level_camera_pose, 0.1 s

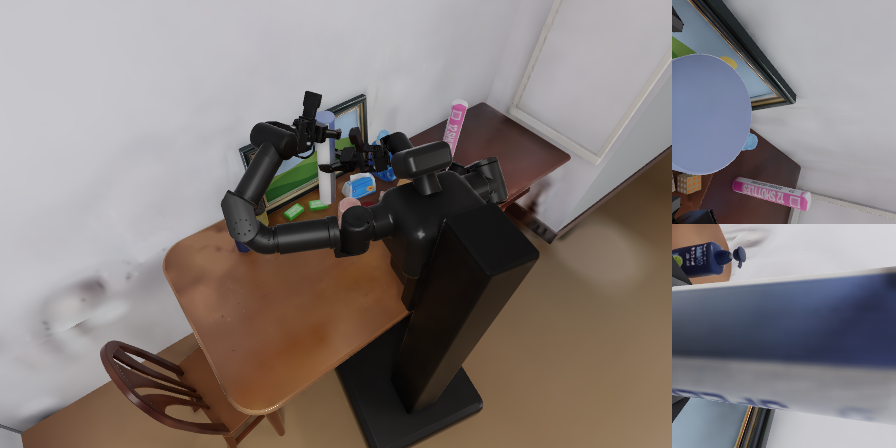R -46 986 1088, -94 25 21, 22 0 98, 66. L -34 838 1094, 38 46 80, 90 0 -43, 107. Camera 1359, 0 78 62, 100 0 0
R488746522406525521522500598066 L491709524538546580590500457107

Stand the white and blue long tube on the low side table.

R490746523406525523523500597025 L490708521538546580590499457107
